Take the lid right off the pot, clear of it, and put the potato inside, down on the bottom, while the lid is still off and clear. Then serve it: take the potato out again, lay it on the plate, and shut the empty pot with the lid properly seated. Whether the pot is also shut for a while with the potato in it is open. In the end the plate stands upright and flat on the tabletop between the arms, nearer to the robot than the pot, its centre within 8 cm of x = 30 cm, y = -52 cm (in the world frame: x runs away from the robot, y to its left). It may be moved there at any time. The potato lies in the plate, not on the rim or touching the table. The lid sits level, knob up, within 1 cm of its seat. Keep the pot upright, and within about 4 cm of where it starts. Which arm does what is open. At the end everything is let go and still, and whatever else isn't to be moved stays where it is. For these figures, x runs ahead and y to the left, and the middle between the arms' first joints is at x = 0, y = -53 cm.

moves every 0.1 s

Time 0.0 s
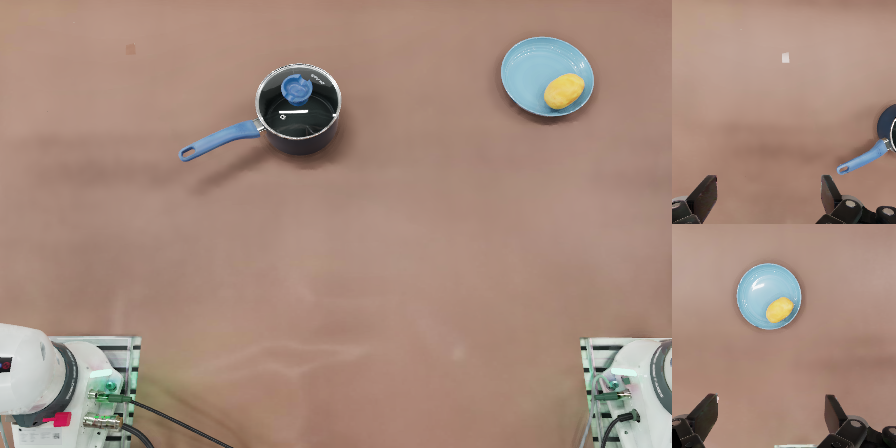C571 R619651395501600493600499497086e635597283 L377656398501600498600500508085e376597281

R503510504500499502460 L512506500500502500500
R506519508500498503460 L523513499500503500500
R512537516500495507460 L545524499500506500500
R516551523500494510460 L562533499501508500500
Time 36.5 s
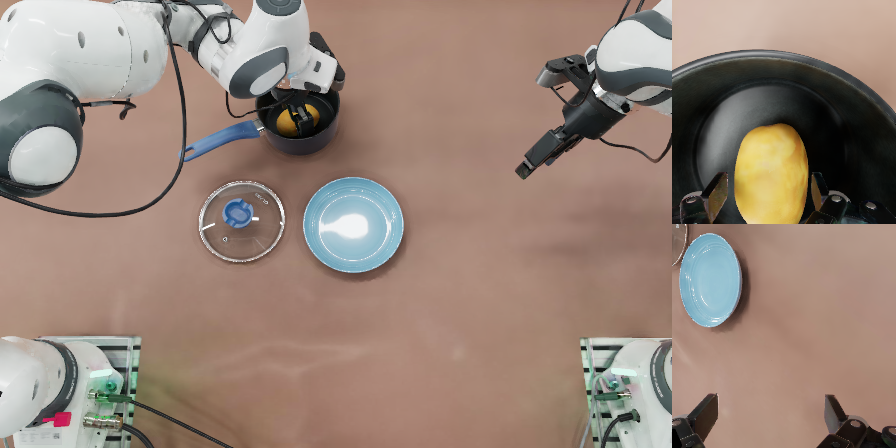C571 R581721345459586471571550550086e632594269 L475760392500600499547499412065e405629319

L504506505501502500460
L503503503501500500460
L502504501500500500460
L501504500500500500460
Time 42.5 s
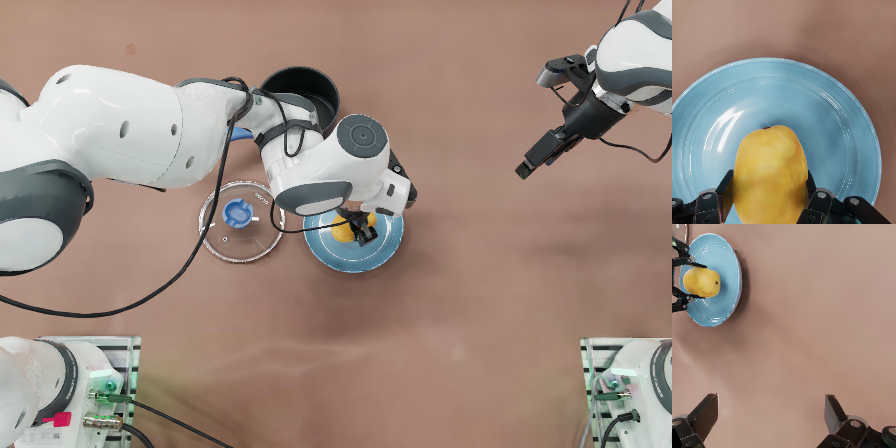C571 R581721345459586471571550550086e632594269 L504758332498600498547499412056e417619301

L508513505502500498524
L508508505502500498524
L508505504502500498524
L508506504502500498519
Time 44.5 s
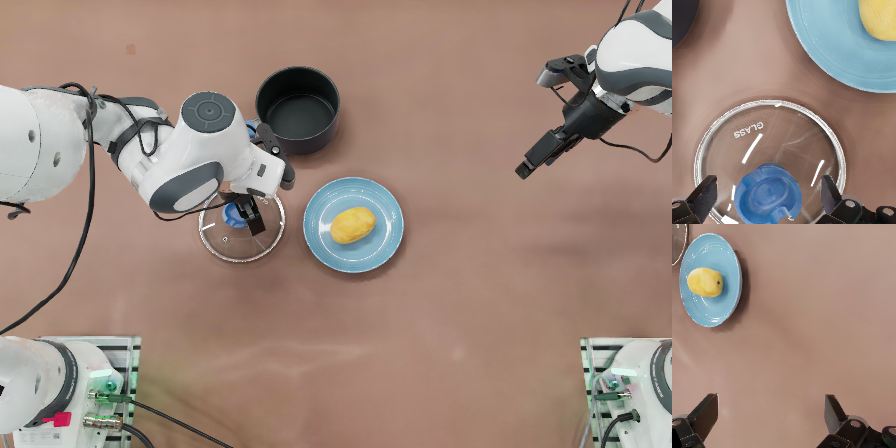C571 R581721345459586471571550550086e632594269 L453751338498600499547499412085e393600285

L490492496
L492493497
L493493497
L493493497
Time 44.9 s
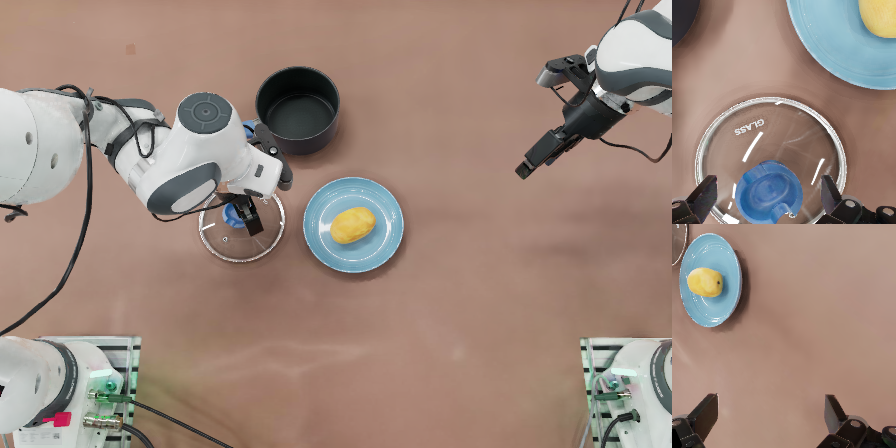C571 R581721345459586471571550550086e632594269 L452750338499600499547499412085e393600284

L493493497
L493494498
L495496499
L498499500
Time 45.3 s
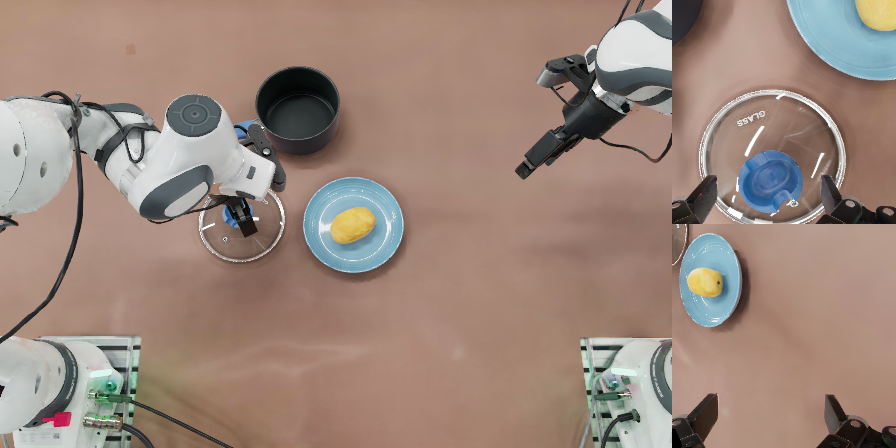C571 R581721345459586471571550550086e632594269 L450748337500600500546500411085e392599280

hold
L503502501
L503503501
L503503501
L503503500
L503503500
L503503500
L503503500
L503503500
L503503500
L503502501
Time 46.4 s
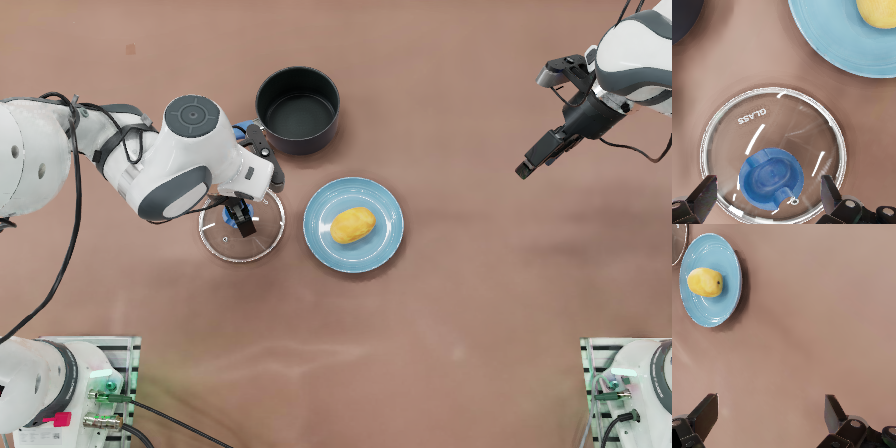C571 R581721345459586471571550550086e632594269 L450748337500600500546500411085e392599280

L503501501
L503501501
hold
hold
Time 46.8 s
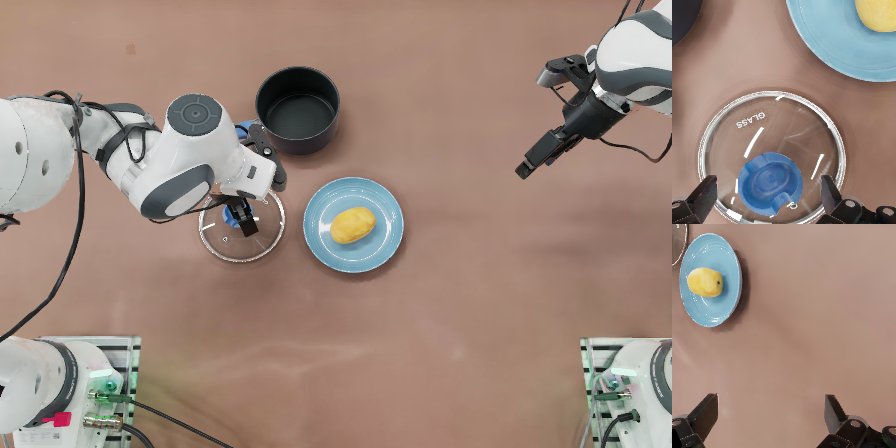C571 R581721345459586471571550550086e632594269 L451749337500600500546500411085e392599281

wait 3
L498505500
L497512500
L497518500
L496523499
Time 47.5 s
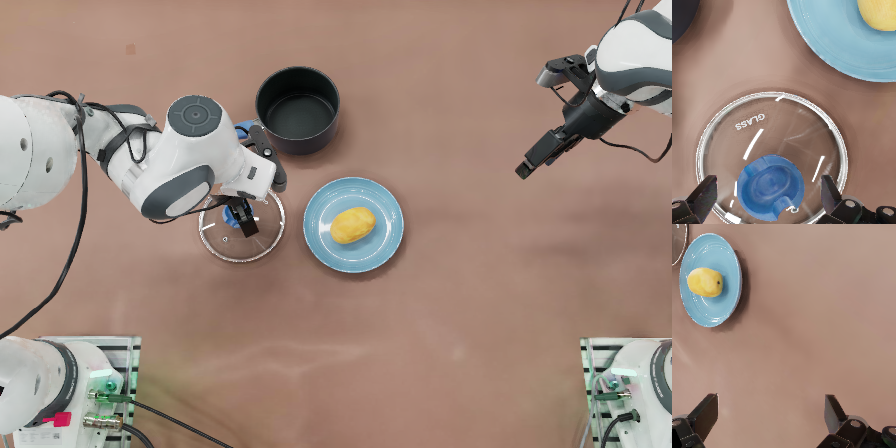C571 R581721345459586471571550550086e632594269 L451751338501600499545499411085e393600283

L496522499
L497519498
L498512498
L499505499
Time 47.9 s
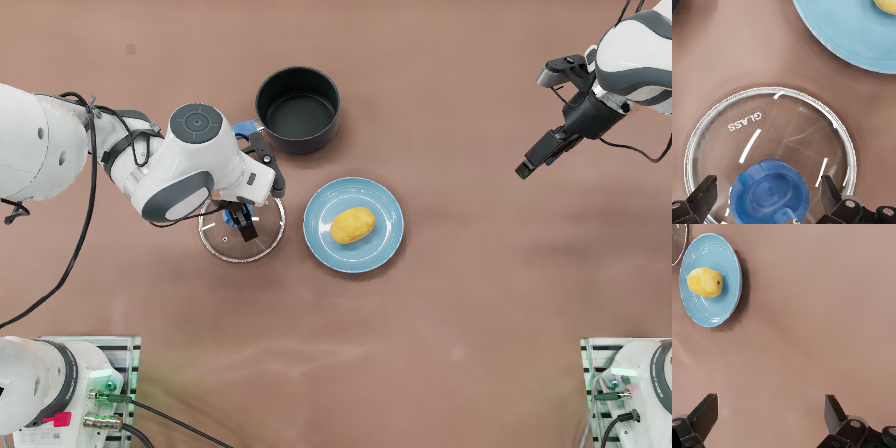C571 R581721345459586471571550550086e632594269 L450757337501600498545498411085e394602288

hold
hold
L500499501502498501460
L500499501502498501460
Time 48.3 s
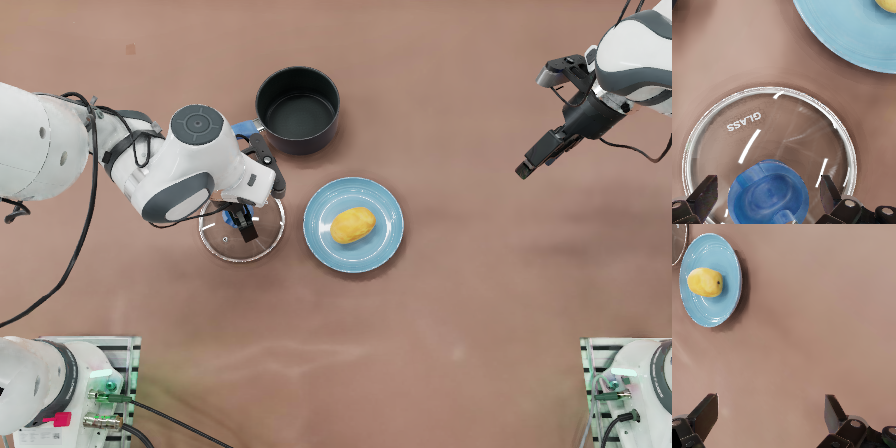C571 R581721345459586471571550550086e632594269 L450757337500600499545499411077e394602288

L500499501501498501460
L499499500501499500460
L499499500500499500460
L499499500500500500460
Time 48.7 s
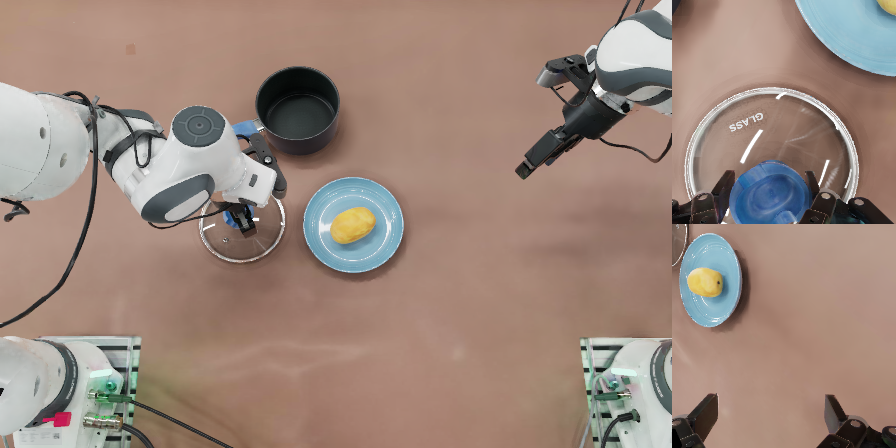C571 R581721345459586471571550550086e632594269 L450757337500600499546499411060e394602288

L499499500500500500460
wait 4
L498487500
L498476500
L499453502
L499432504
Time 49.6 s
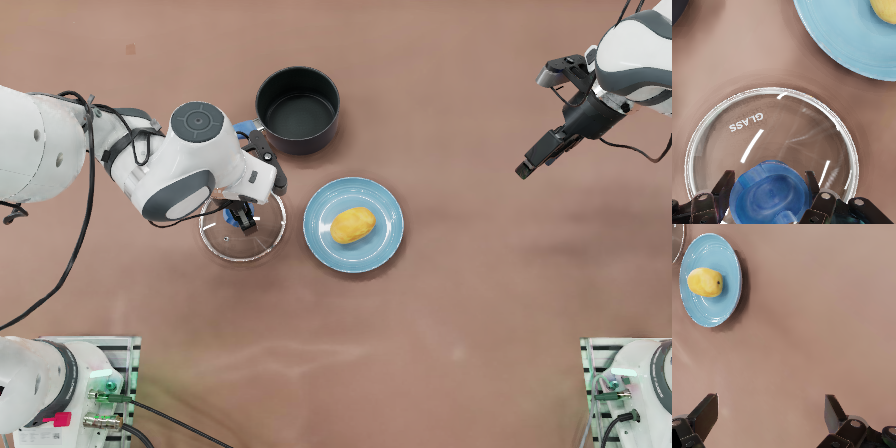C571 R581721345459586471571550550086e632594269 L451753337501600498547498412060e393601285

L504419516
L509413526
L519427542
L528445553
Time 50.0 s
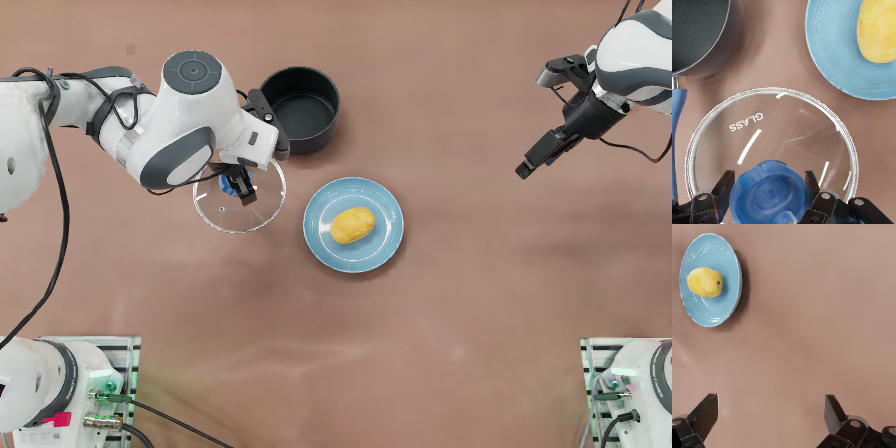C571 R581721345459586471571550550086e632594269 L452733345499600502548502412060e389596272

L535470563498502499490
L539490571496502499490
L541506576495502499490
L544515579495501499490
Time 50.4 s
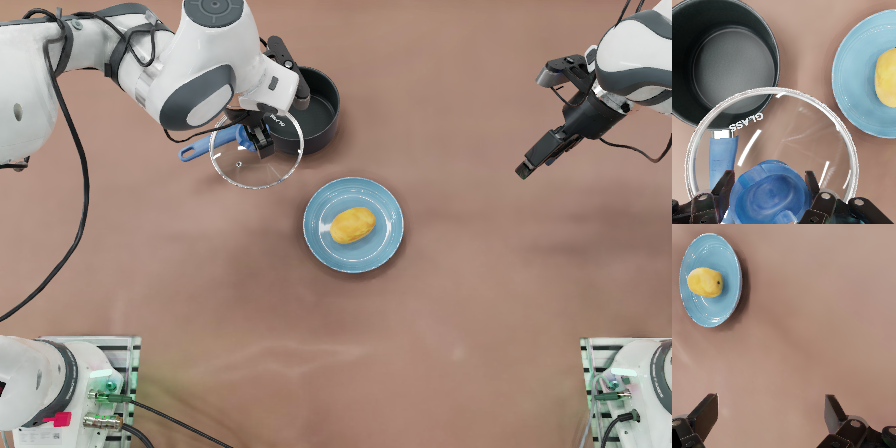C571 R581721345459586471571550550086e632594269 L461723362500600504546504411060e391599281

L542517575495500500490
L541515569495500500490
L536511558496500500490
L533506549
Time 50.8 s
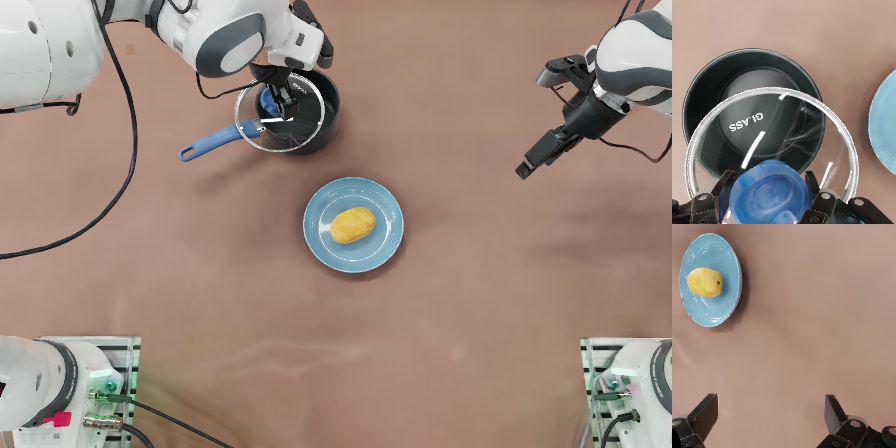C571 R581721345459586471571550550086e632594269 L471728384501600501546500411060e397610303

L526502537
L521500527
L515498517
L510498509
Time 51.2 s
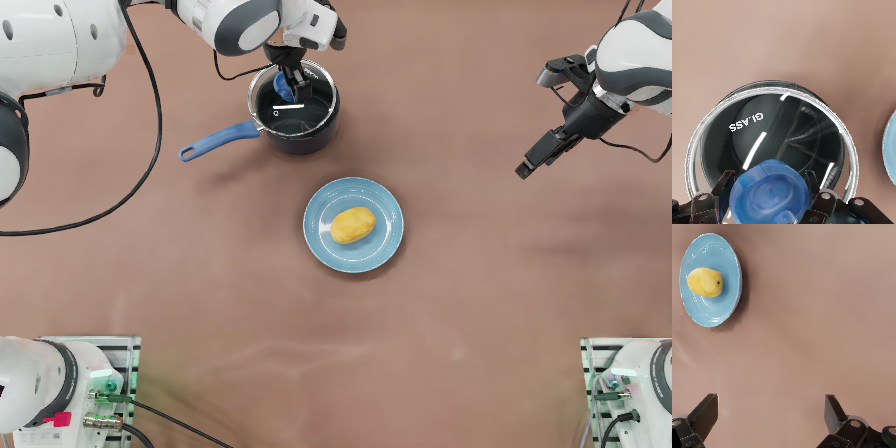C571 R581721345459586471571550550086e632594269 L476729392502600500546500411060e400617310

L507498505
L505498502
L504498502
L504498502
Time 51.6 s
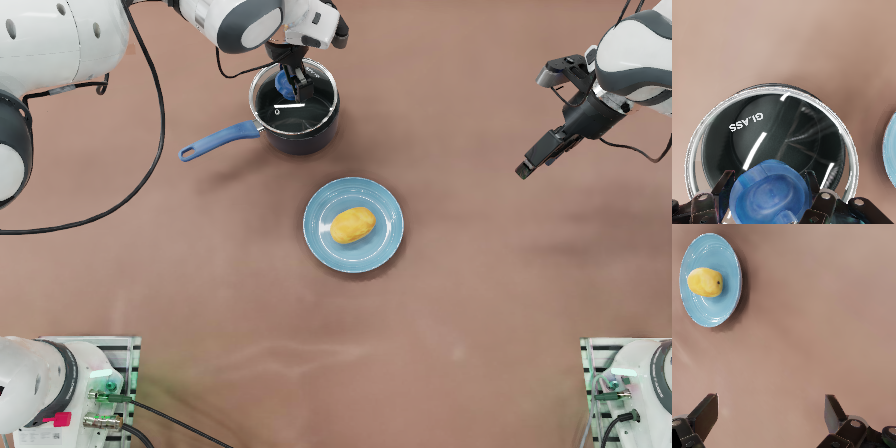C571 R581721345459586471571550550086e632594269 L477729392501600500546500411060e400617310

L504498502
L504499502
L502501501
hold
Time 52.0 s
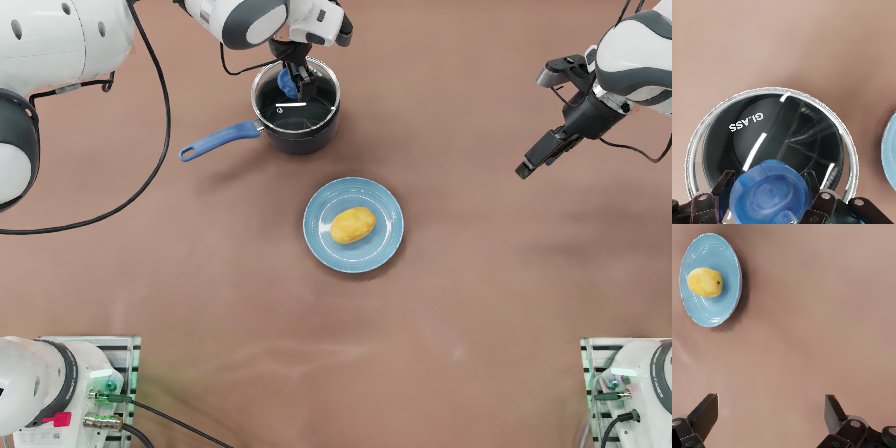C571 R581721345459586471571550550086e632594269 L478728393500600500546500411060e401618311

hold
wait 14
L500505500
L501511500
L501516501
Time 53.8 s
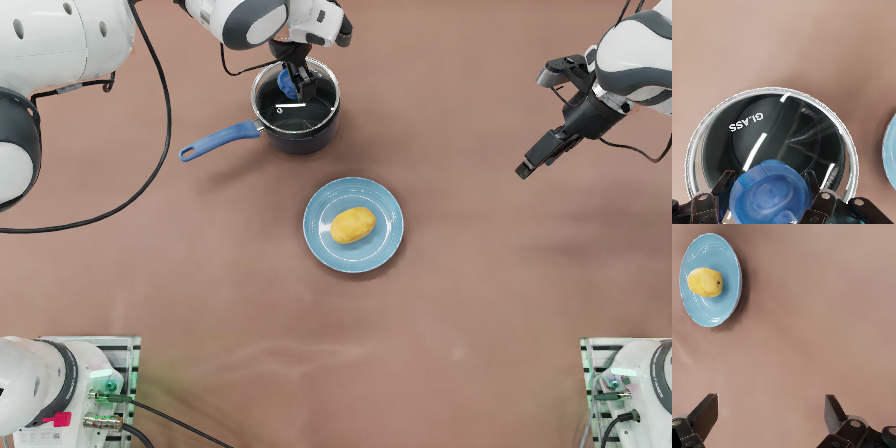C571 R581721345459586471571550550086e632594269 L478729393500600499546499411060e402619311

L502520501
L502522502
L503521503
L503518504
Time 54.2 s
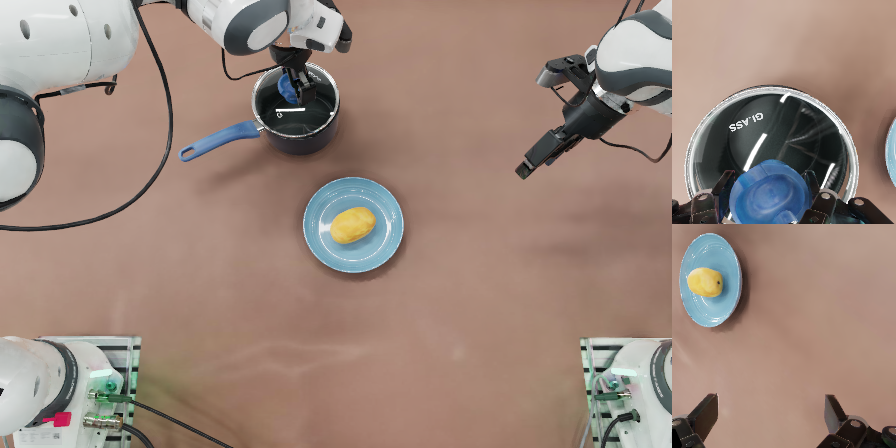C571 R581721345459586471571550550086e632594269 L477732392500600499546499411060e402619312

L503513504
L503510504
L503508504
L503508504
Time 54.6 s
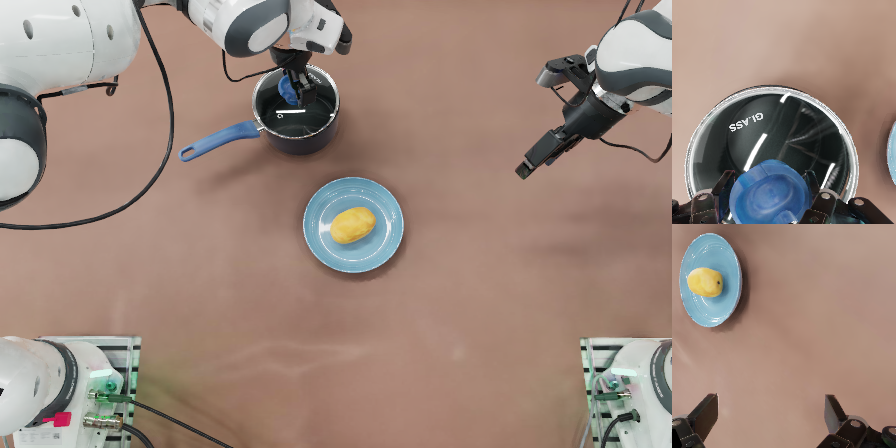C571 R581721345459586471571550550086e632594269 L477733393500600499546499411060e402620313

L503508504
L502508503
L502506502
L502504501
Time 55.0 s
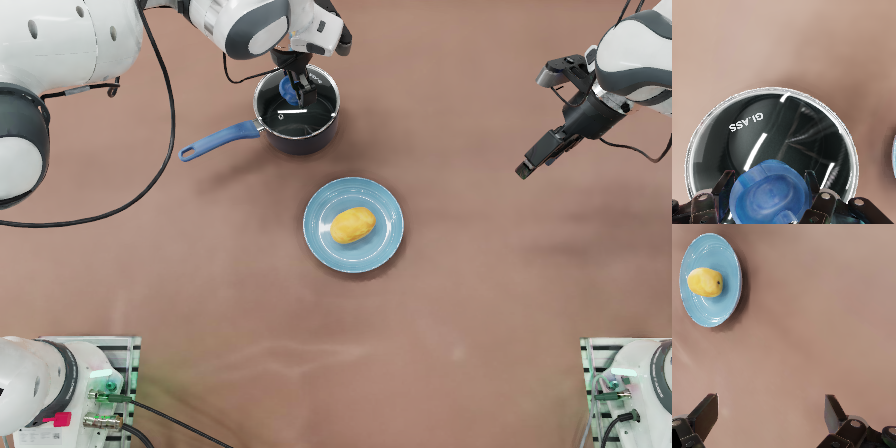C571 R581721345459586471571550550086e632594269 L478735393501600499546499411060e402621313

hold
hold
L501497501
L500497501
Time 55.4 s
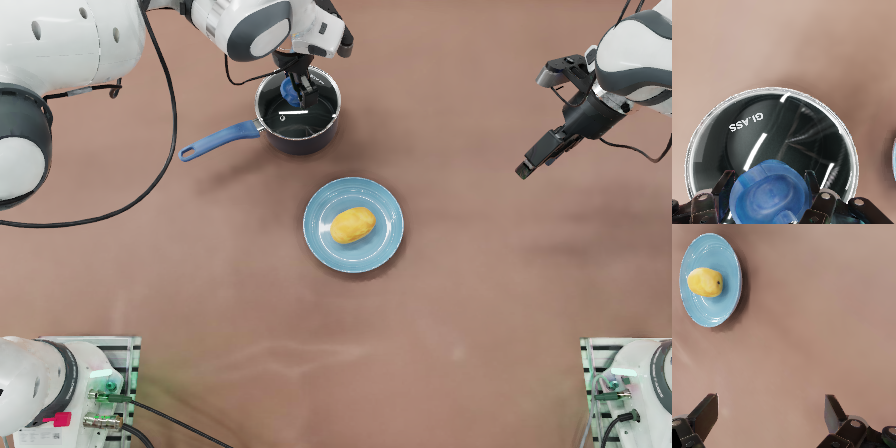C571 R581721345459586471571550550086e632594269 L478736393501600499546499411060e403621313

L499498501
L499498501
hold
hold
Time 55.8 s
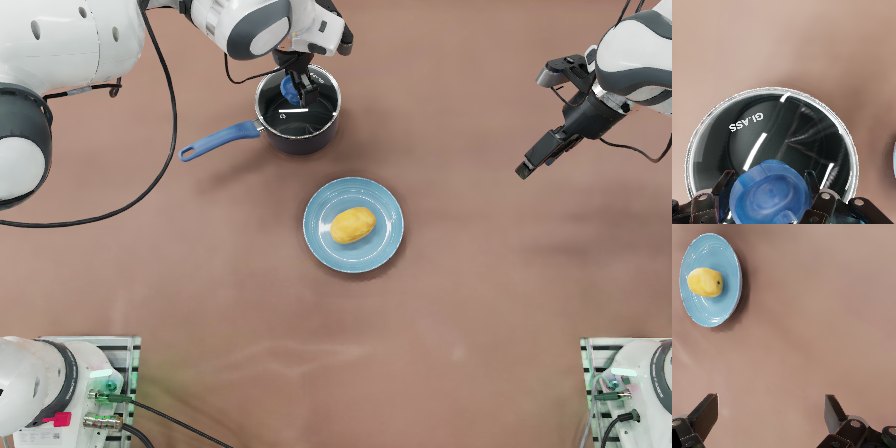C571 R581721345459586471571550550086e632594269 L478735394501600500546500411060e403621313

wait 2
L499502498
L499504499
L499505499
L499506499
L499506499
L500505499
L500505499500500501525
L500505499500500501525
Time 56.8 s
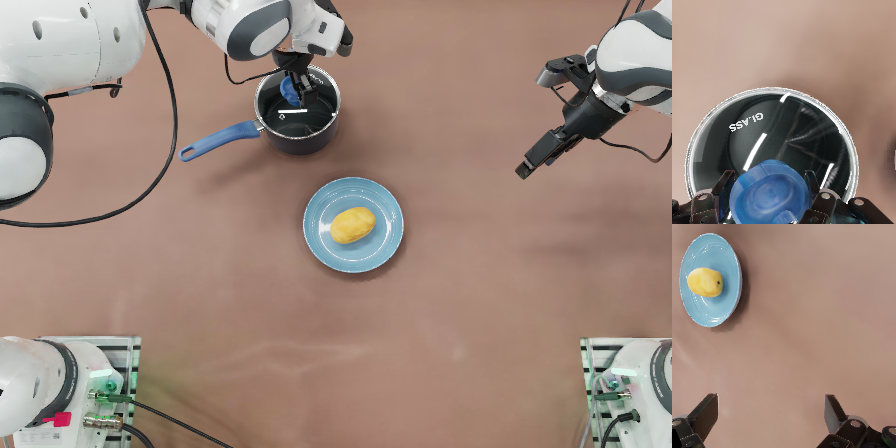C571 R581721345459586471571550550086e632594269 L478736394500600500546500411063e403621314

L500504499500500500525
L500504499500500500520
L500493500500500500507
L500483500
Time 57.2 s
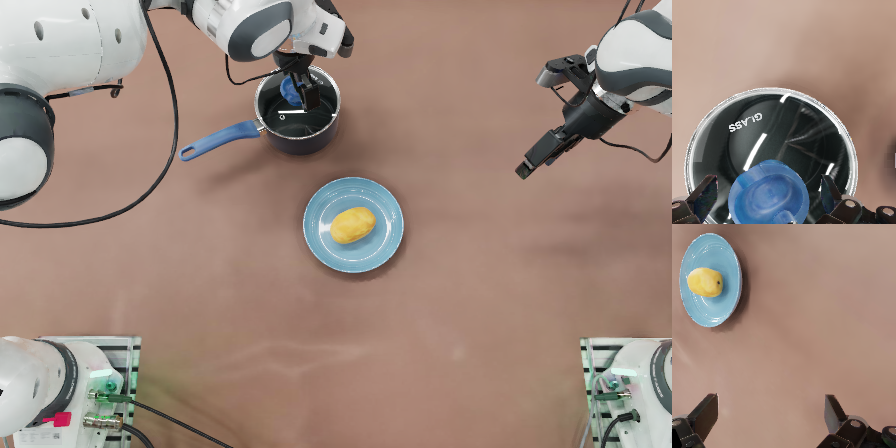C571 R581721345459586471571550550086e632594269 L478736394500600500546500411085e403621314

L500465500
L498449498
L498441495
L498440492
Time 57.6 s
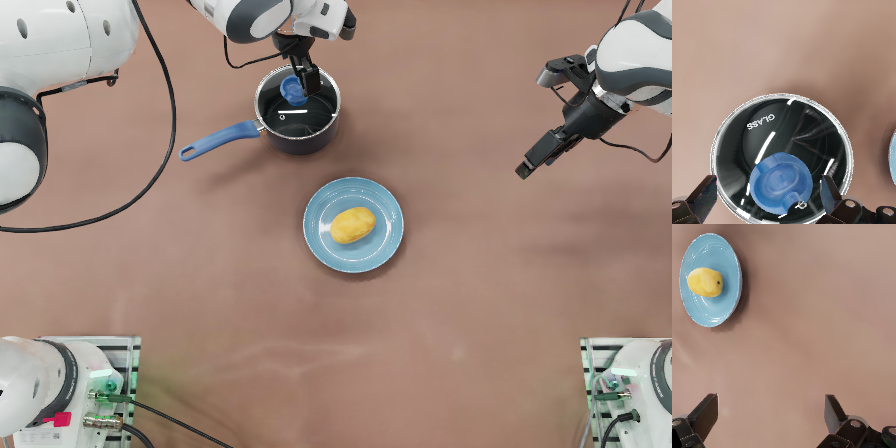C571 R581721345459586471571550550086e632594269 L479725396499600502546503411085e402619311

L498451490
L499463489497500498500
L499479488496500498500
L500490489495500498500
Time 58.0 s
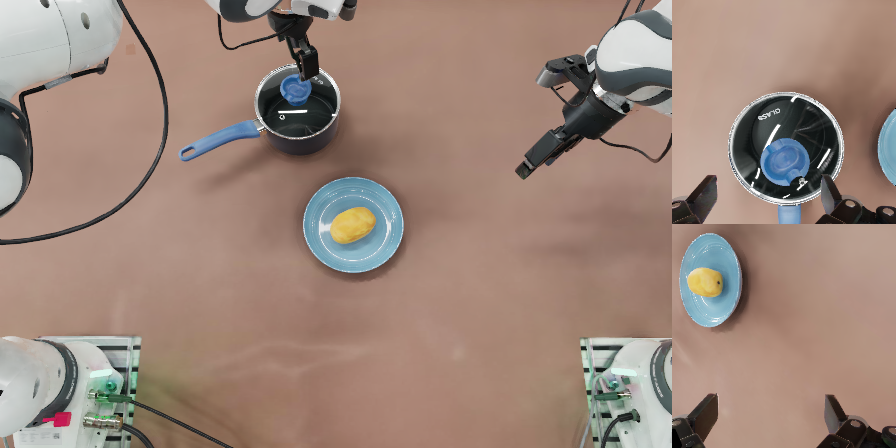C571 R581721345459586471571550550086e632594269 L478714396498600504547504412085e401616308

L500496489495501497500
L501497489495501497500
L502497490496501497500
L501497490496501497500
